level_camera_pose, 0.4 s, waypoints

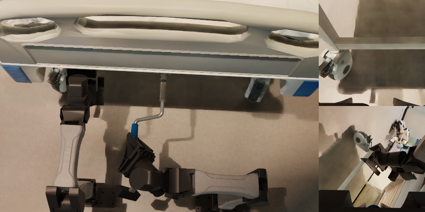R -79 1242 346, -59 40 70, -54 -84 4, 23. L -248 1391 548, 2 67 74, 100 2 -5, 74. Camera 1618, 0 94 34, 100 0 0
R480810337441540570446416504023 L438848387502567574600502495074

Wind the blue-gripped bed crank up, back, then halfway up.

R506822335436533569455411502000
